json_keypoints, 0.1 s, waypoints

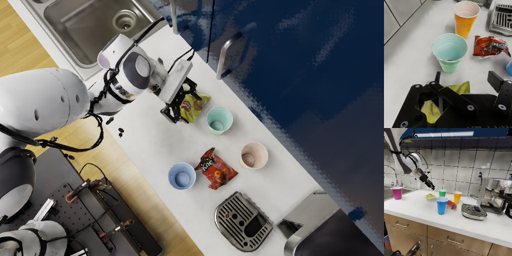R 647 0 142, 27 -68 -69, -93 -36 -1, 87. Camera 446 -221 1029, 17 20 -96, 75 -66 0
{"arm": {"points": [614.9, 81.1, 224.7, 697.3, 19.4, 143.1, 597.5, -19.2, 141.7]}}

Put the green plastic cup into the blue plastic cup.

{"arm": {"points": [627.7, 86.5, 221.2, 712.3, 28.8, 138.9, 615.0, -15.8, 139.7]}}
